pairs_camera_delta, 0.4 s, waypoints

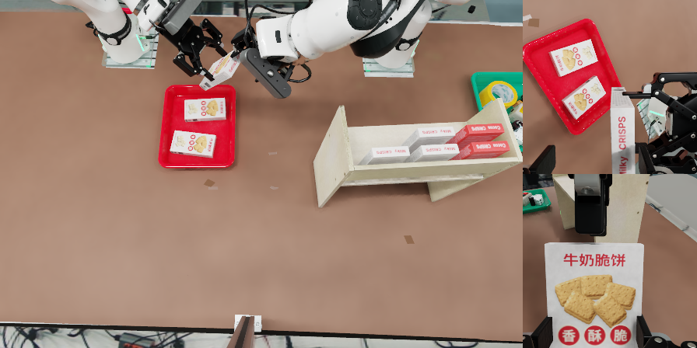R -108 -276 813, 69 55 48, -46 84 -30, 75. L -38 -261 761, -56 -1 83, -68 -56 -47, 80. Camera 1045, 1 -32 -95

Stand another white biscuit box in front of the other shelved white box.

R: position x=+10 y=+9 z=-4 rotation rx=+1.1 ry=-0.8 rz=+0.4 grip=-1 | L: position x=-15 y=-2 z=+7 rotation rx=+2.0 ry=-1.0 rz=-1.0 grip=-1
